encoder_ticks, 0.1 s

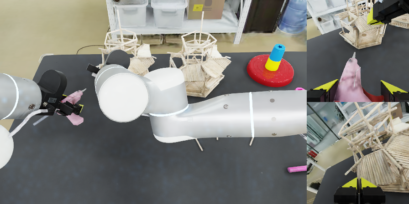R joints 2 -87 26 79 -145 35 128, 725 210 133, 81 29 -52, -4 -84 -54, 3. L joints -2 -29 27 116 37 95 26, 618 311 101, 59 -28 -76, -52 -85 -9, 66. Camera 94 41 690, 67 2 -74, 0 -100 -2
2065,1054,2349,2949,396,2452,3507,3,2020,1716,2352,3366,2472,3130,2348,66

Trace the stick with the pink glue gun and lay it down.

2063,1049,2346,2937,392,2461,3507,0,2020,1716,2352,3366,2472,3130,2348,24
